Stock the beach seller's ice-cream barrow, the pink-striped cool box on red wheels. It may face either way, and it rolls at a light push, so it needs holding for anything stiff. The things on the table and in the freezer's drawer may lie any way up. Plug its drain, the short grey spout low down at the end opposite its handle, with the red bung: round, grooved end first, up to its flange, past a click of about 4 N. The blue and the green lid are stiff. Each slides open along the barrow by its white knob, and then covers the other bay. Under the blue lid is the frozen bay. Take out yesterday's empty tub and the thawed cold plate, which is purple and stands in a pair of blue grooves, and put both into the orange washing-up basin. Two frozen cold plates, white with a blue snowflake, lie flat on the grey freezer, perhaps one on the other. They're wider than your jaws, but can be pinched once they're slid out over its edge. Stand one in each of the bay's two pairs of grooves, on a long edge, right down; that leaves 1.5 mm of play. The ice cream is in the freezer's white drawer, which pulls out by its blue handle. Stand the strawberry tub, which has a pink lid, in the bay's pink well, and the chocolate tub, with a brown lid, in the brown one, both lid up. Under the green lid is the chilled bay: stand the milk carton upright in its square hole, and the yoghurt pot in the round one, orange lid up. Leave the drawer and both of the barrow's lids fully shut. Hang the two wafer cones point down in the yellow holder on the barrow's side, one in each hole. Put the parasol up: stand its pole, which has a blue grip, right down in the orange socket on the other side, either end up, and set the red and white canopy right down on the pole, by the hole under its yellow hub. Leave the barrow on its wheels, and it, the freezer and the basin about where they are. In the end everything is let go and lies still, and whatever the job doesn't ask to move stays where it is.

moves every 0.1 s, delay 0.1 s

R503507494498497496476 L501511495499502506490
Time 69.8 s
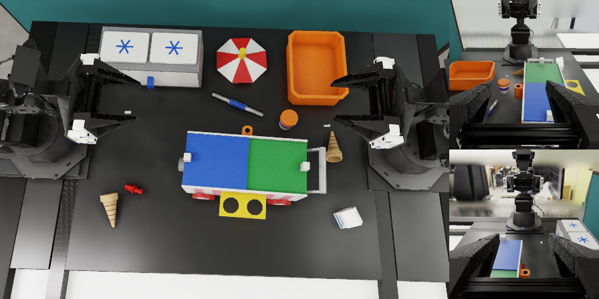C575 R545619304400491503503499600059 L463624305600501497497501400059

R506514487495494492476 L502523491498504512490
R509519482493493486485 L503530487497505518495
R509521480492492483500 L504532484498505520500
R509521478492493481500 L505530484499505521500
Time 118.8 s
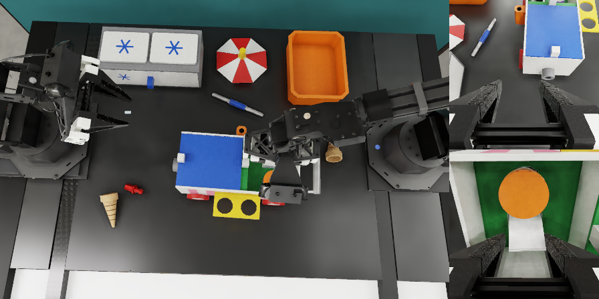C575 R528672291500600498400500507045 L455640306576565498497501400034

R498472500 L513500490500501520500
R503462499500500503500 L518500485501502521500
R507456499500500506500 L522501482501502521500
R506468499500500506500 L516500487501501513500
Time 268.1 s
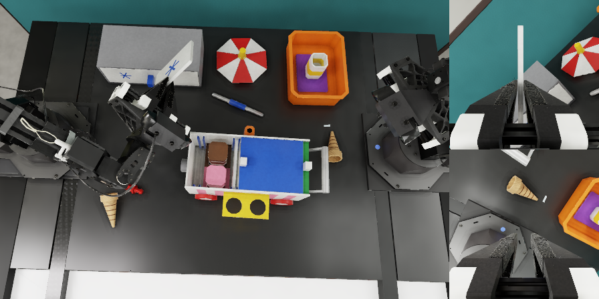C575 R576640303483599500453492588017 L473638322532518593573558464006

L511488475481493486495
L511489475481492486495
L511490474481492487495
L511490474481492488495
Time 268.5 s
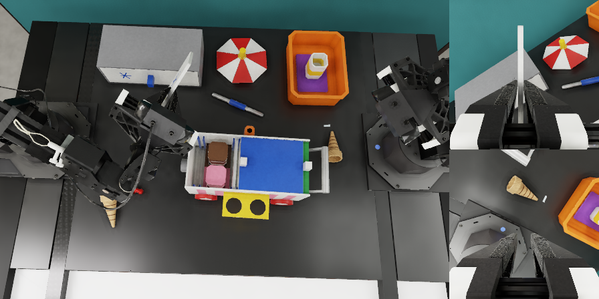C575 R576640303483599500453492588017 L475636314525537590586535462006

L512491474481492489495
L511491474480491490495
L511492474480491490495
L511492475480490491495
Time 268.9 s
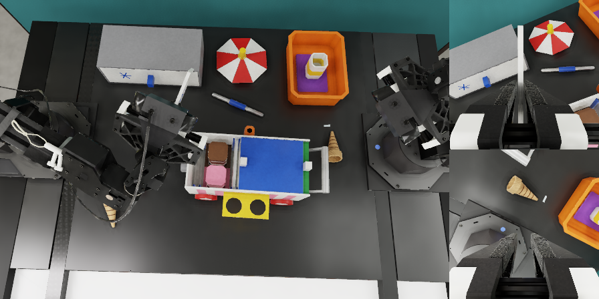C575 R576640303483599500453492588017 L478634305519555581593516467006

L512493475480490491495
L511494476480490493495
L511494478480489493495
L511495479480489494495
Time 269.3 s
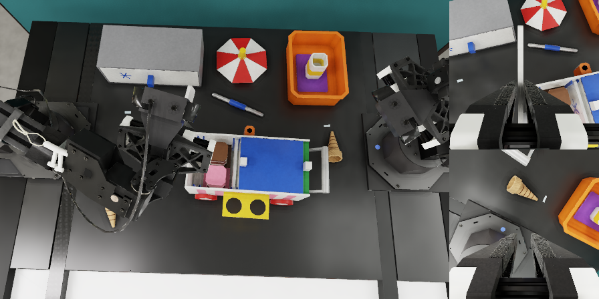C575 R576640303483599500453492588017 L481634297513572568598503478006

L511496480480488495495
L512499476482491497495
L513501473485494498495
L510500480491497498495
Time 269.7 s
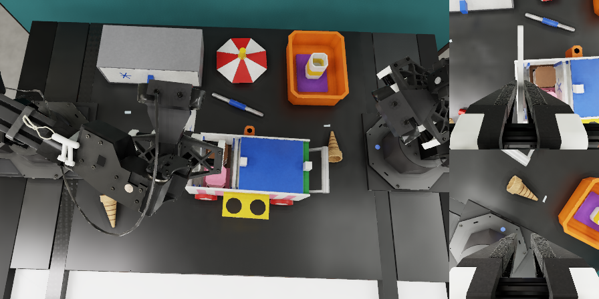C575 R576640303483599500453492588017 L483635290507583555599499489006

L508504485494498499495
L507509489496498501495
L506509491497499501495
L505508495
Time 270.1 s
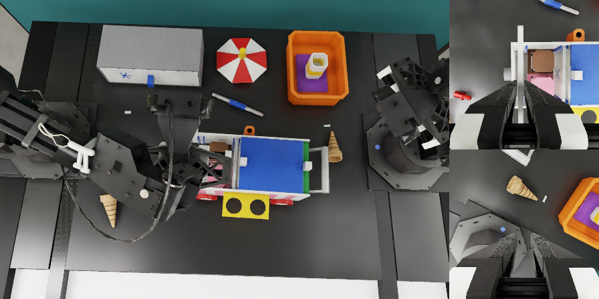C575 R576640303483599500453492588017 L484640286503586551600502492006

L505506498
L504506499
L503507500
L502507500
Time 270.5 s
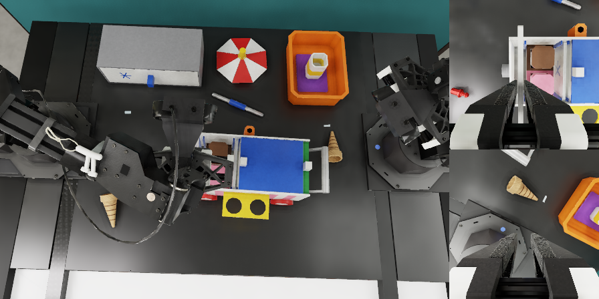C575 R576640303483599500453492588017 L485642285503587550600501492006

L502507501
L502507501
L502504501
L502501500
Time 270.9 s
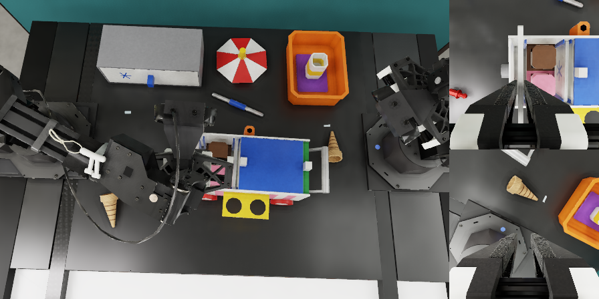C575 R576640303483599500453492588017 L485645285503587550600501492006

L502499500
L502499501
L502499501
L502499501
L502498501
L501498501
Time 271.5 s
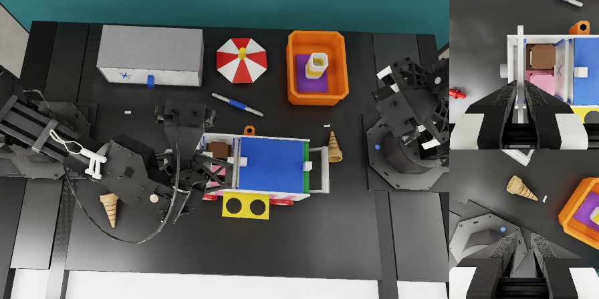C575 R576640303483599500453492588017 L485645285504587550600500492006

hold
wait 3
L500502500
L500505500499499500495
L499508501
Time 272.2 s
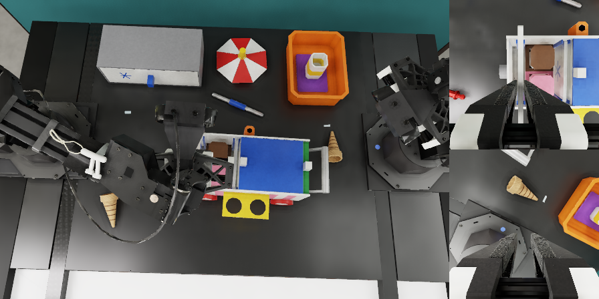C575 R576640303483599500453492588017 L486645285504587550600499492006

L499506501
L499507499498500500495
L500507498
L500506499
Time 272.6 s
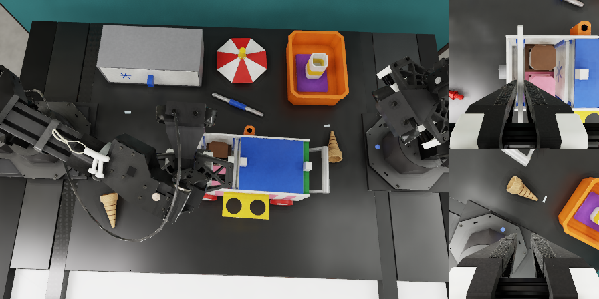C575 R576640303483599500453492588017 L486648286504587549600499492006

L499503499
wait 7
L500502499499500500495
L500504500498501500495
L500510500
